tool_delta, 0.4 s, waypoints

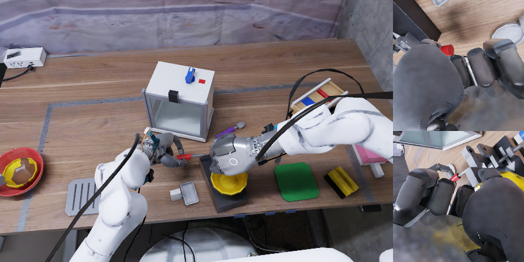R 75 737 382, -19 78 60, 95 -1 31, 12, tips -28 -146 245, -27 -167 246, -8 -135 152, 11 -139 143, 32 -146 135. L -38 782 404, 53 85 -4, -32 24 92, 14, tips -19 155 237, -19 177 238, 0 141 147, 18 145 139, 35 150 128. Camera 885, 0 84 54, 100 0 0

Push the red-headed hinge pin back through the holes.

R500500500500500500488i500500500l500500500 L495500501500500501486t500500500i500500500
